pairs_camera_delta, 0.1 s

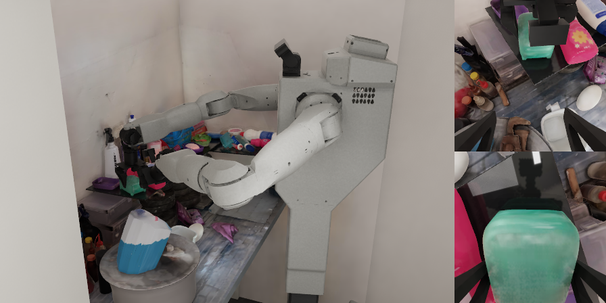R -401 132 1845, 0 94 34, -75 23 -62, 77. L -298 118 1674, -45 41 79, 80 -21 57, 71. Base. Camera 1077, 0 -94 -34

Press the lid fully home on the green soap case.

R: position x=-3 y=+3 z=+0 rotation rx=-0.1 ry=+0.0 rz=-0.4 grip=-5 | L: position x=+0 y=+0 z=+0 grip=+1
